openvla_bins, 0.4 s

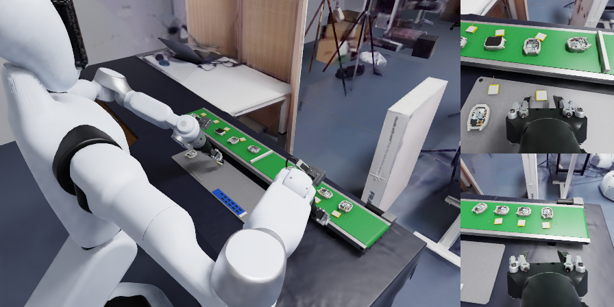R 268 197 980, 43 39 81, 71 41 -57, 66. L -51 29 1381, 38 41 83, 76 37 -53, 49. Camera 854, 1 -82 -58

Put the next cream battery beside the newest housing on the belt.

128 128 128 128 128 128 189 133 132 139 128 128 129 101
